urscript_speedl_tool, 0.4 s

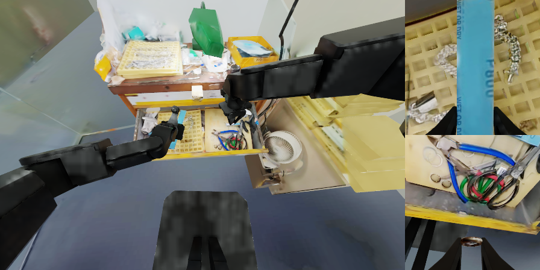R 126 379 297, 10 99 -11, 95 -6 32, 17. L -128 475 331, 7 74 67, 97 11 -22, 32. Base. Camera 568, 0 85 52, 100 0 0

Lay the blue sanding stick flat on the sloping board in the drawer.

speedl(in_tool([0.021, 0.049, -0.103, 0.09, 0.15, 0.21]), a=5) # right
rq_move(222) # right
speedl(in_tool([0.017, 0.115, 0.023, 0.09, -0.03, -0.18]), a=5) # left
rq_move(216) # left
set_base([0.000, 0.000, -0.002])
